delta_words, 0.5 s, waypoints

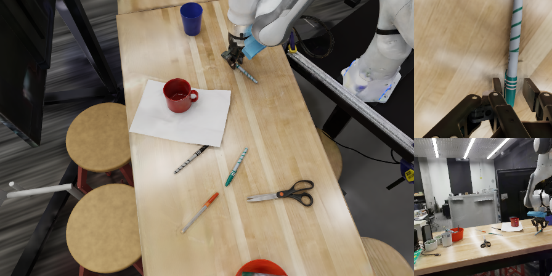R 104 881 741, 1 100 0, -74 0 -67, 32. Camera 896, 0 89 45, 100 0 0

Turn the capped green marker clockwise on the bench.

R left 1 down 1 away 1 tipaway 0 open 1
